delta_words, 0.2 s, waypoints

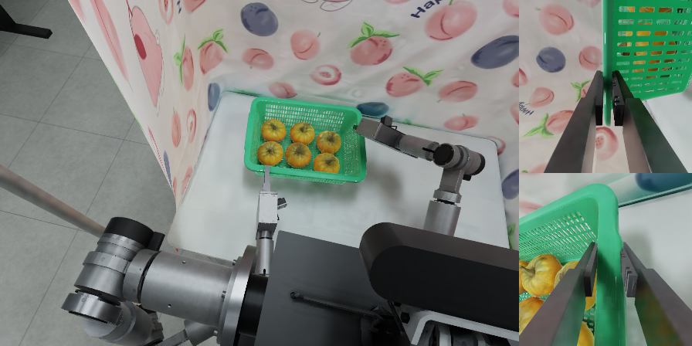R 303 762 523, -29 67 68, 88 47 -9, 17. L 21 740 369, 3 1 100, -6 100 -1, 7. Camera 890, 0 90 44, 100 0 0

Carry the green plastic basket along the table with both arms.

R left 9 up 1 away 6 ccw 1 close 17 L left 7 away 4 ccw 1 close 7
